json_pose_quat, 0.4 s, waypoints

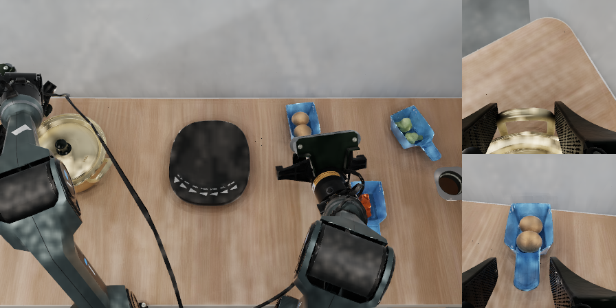R 335 -195 68, 81 12 -57, 16 -99 1, 47. L 369 376 80, 21 37 -90, 89 -46 1, 53. Camera -120 -42 976, 44 1 -90, 1 -100 0
{"right": {"position": [0.335, -0.195, 0.068], "rotation": [0.032, -0.884, -0.071, -0.461], "gripper": 0.047}, "left": {"position": [0.369, 0.376, 0.080], "rotation": [0.108, -0.834, -0.507, -0.190], "gripper": 0.053}}

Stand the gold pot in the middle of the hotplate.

{"right": {"rotation": [0.032, -0.884, -0.072, -0.461], "gripper": 0.046}, "left": {"position": [0.367, 0.375, 0.108], "rotation": [0.107, -0.835, -0.507, -0.186], "gripper": 0.012}}
